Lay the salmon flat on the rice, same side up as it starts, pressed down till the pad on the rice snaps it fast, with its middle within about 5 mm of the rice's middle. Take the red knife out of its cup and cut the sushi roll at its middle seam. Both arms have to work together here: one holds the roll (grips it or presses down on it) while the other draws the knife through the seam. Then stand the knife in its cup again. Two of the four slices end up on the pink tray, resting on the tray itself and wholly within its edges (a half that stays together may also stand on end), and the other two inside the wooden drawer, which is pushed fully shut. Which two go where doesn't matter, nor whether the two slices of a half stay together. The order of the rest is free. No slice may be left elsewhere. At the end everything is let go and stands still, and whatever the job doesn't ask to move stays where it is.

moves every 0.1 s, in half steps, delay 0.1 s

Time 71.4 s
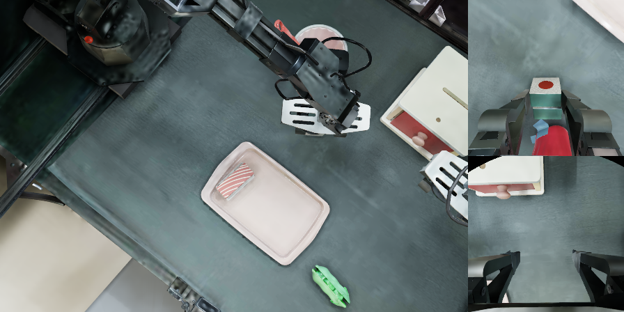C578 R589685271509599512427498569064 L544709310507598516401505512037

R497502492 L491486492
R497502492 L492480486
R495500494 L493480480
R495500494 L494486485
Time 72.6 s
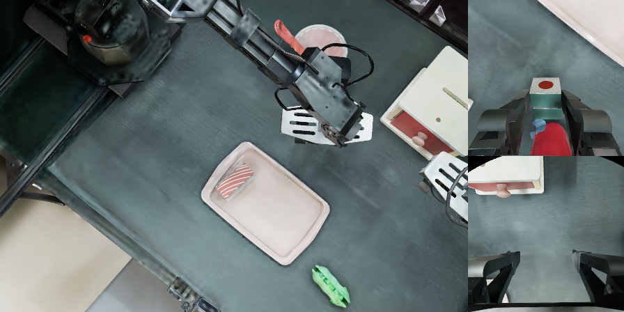C578 R589685271508599512427498568064 L542703304505598517401503511037

R499502496 L498494501
R498500497 L498494501
R498500497 L498494501
R498500497 L497494500
R499502496 L500494500
R499502496 L500494500
L499496498
L502496499
L500496500
L500496500
L500496500
L502496499
L500496500
L490492477499512498490
L479490456499524498490
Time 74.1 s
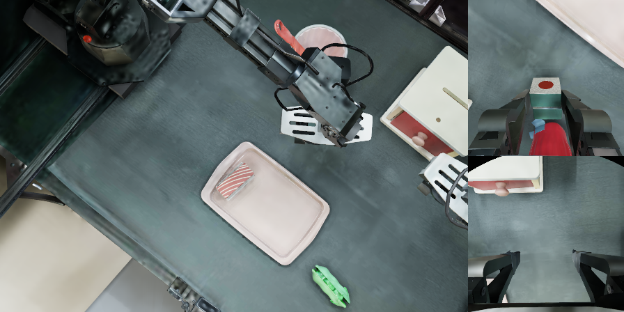C578 R589685271508599511427499568064 L542703304505598517401503512037

L470488433499534498490
L465486424499538498490
L478488444499528498490
L479488446499528498490
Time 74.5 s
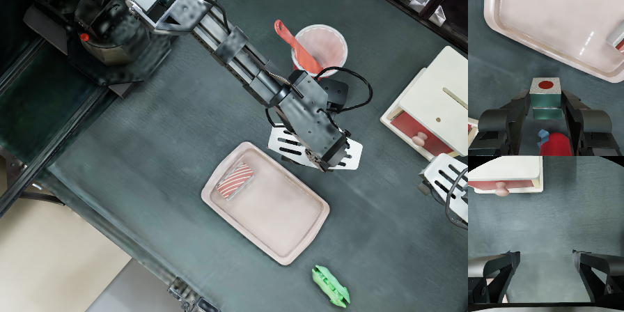C578 R589685270508599511427499568064 L536702291508598516405503532037

L476488441499532498490
L480492453500528500490
L475496446502530499490
L474498442502534499490
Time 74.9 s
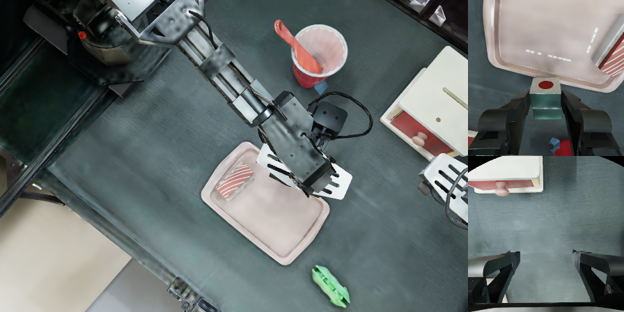C578 R589685270508599511427499568064 L532699282512598513412504547037

L475508444503532500490
L475516446503526500490
L482538459503516500490
L486552465501506502490
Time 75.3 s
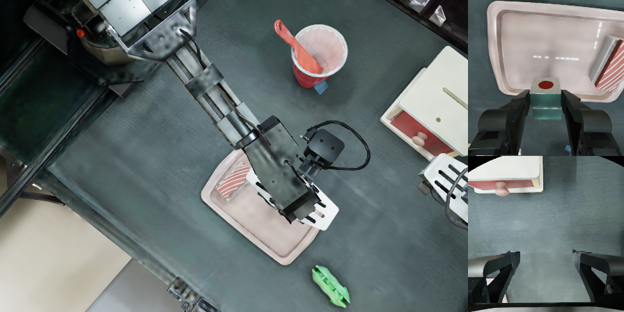C578 R589685270508599511427499568064 L527701272514598511420504560037

L493554480
L497548490
L500532497
L501522502
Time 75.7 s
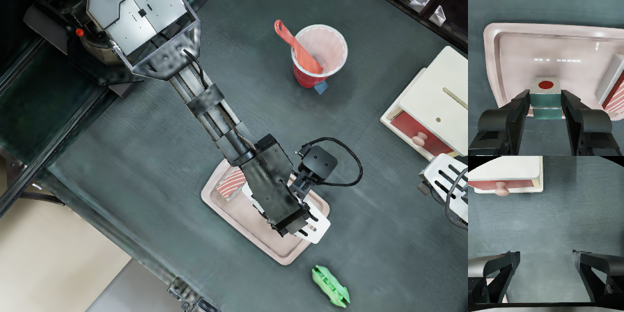C578 R589685270508599511427499568064 L526707269514598511421505561037

L498514501
L499512506
L499512506503502500520
L498512504503502500520
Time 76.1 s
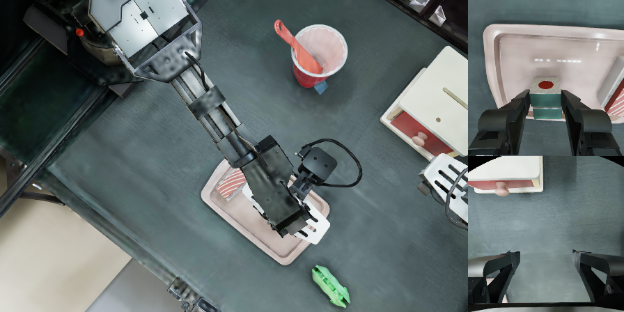C578 R589685270508599511427499568064 L526708269514598511421505561039

L499512506503500500517
L496512505
L498512507
L498512507
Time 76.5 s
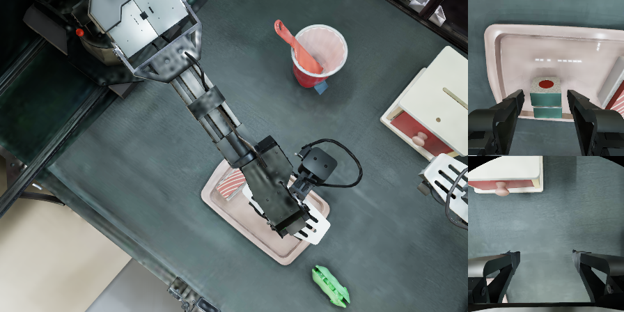C578 R589685270508599511427499568064 L526708269514598510421505561056

L499510506
L498478507
L498446507
L490426507500502503500
L486416505494506502500
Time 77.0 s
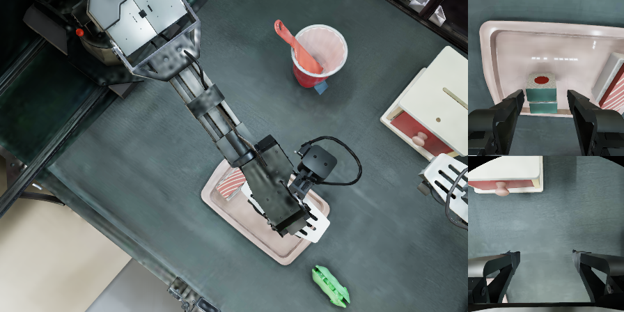C578 R589685270508599511427499568064 L525703270512598513421502561056

L462444519486512508500
L442470529481518514500
L451490531485514514500
L450496537485512514500
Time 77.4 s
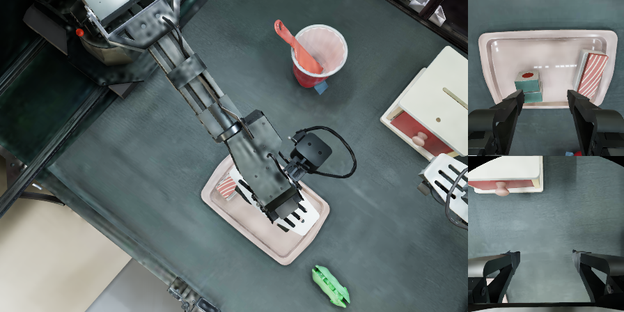C578 R589685270508599511427499568064 L517696273507600503427503568056

L442500543482514516500
L442502543484514515500
L453510537487510512500
L461518532488508511500
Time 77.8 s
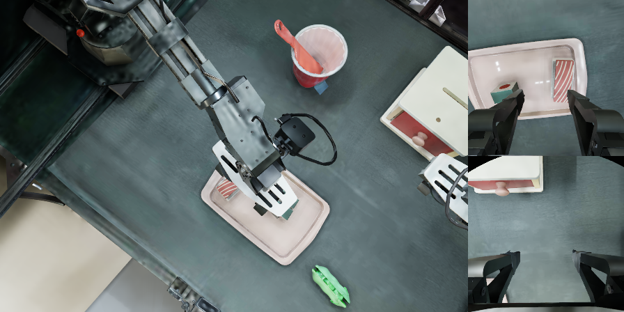C578 R589685270508599511427499568064 L507696279499600494433504575056

L475518524494506509500
L489522516496502505500
L497528510
L502530509
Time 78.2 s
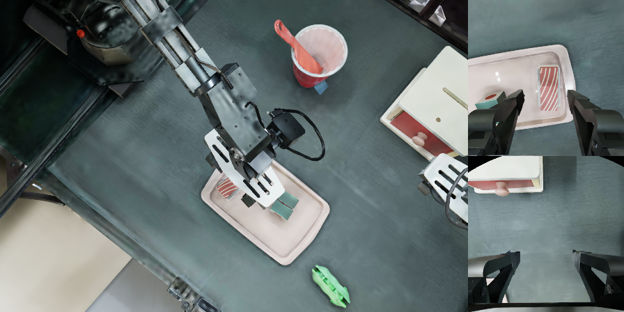C578 R589685270508599511427499568064 L504699281496599490436505576056

L498532511
L498530511
L498530511
L498530511
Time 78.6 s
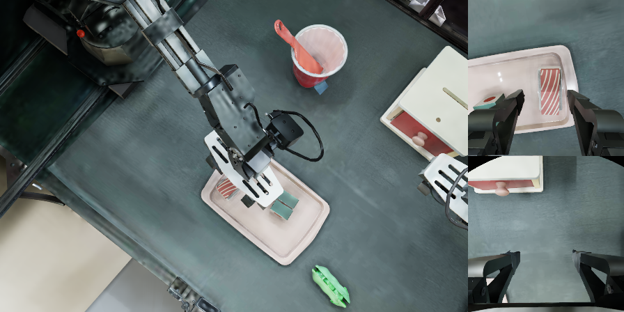C578 R589685270508599511427499568064 L505702280497599489436506576056

L498532511
L498530511
L498526511
L498520511
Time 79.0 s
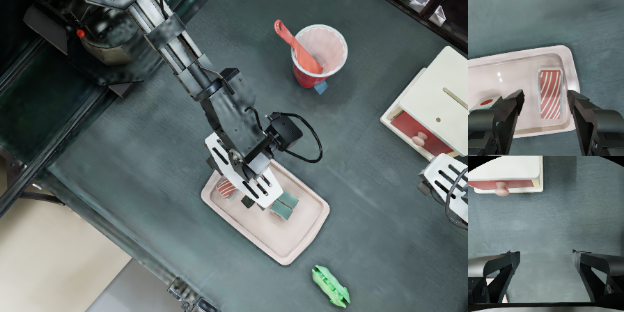C578 R589685270508599511427499568064 L505704280497599489436506576056

L498516511
L497516512
L497516512
L498514511
L498514511
L498514511
L498514511
L498514511
L498514511
L499512508
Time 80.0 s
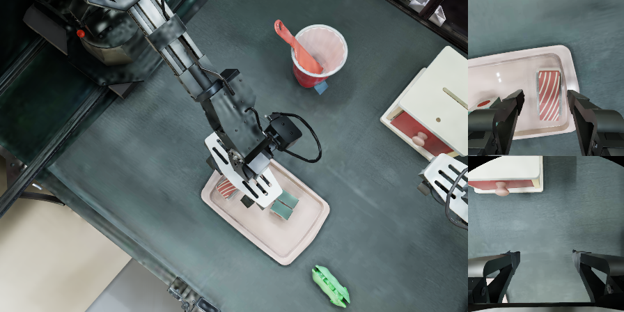C578 R589685270508599511427499568064 L504705281496599490436505576056

L501506504
L500504503
hold
hold
L500504503501500502463
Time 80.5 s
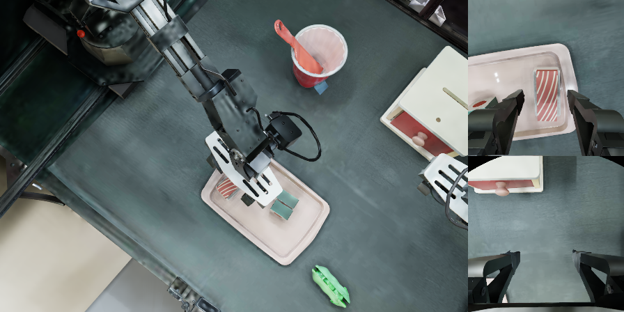C578 R589685270508599511427499568064 L504706282495599491435504576056

L501504502501500502463
L500504500500500500475
L500502500500498500492
L500500500500500500492
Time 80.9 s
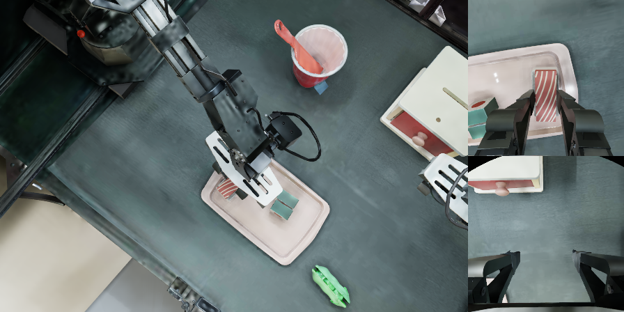C578 R589685270508599511427499568064 L504706282495599491435504576026

L500500500500500500492
L503492498
L506482495
L505484494
L507486492
L508490491
L510490490
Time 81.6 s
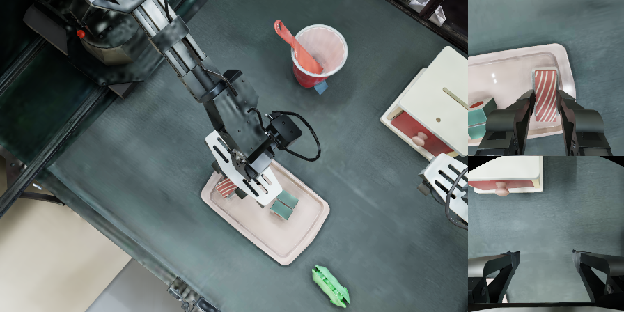C578 R589685270508599511427499568064 L504706282494599492436502576026

L510490493
L508488491
L508490491
L508490491
L507490492
L510490493
L507490492
L507490492
L510490493
L507490492
L512486489
L515480484
L515482484
L512488489
L510492493
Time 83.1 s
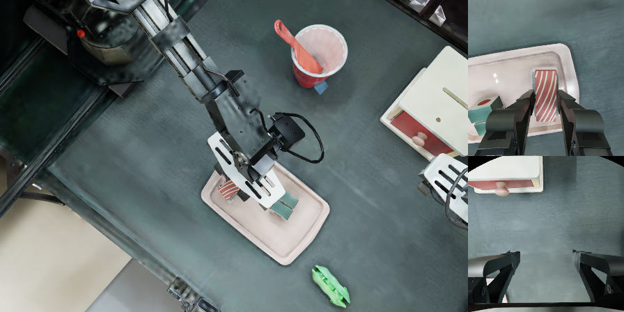C578 R589685270508599511427499568064 L505704281494599491436503577026

L510492493
L507492492
L507492492
L508492494
L507492492
L508492494
L507492492
L505494494
L502498496
hold
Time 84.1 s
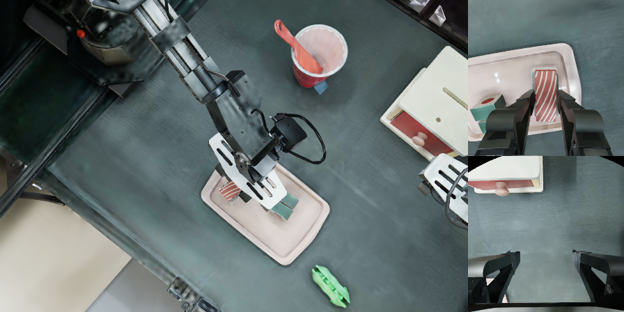C578 R589685270508599511427499568064 L506703280495599491436504576026

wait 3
L498508504
L493516508
L493522508
L490526510
L490520510
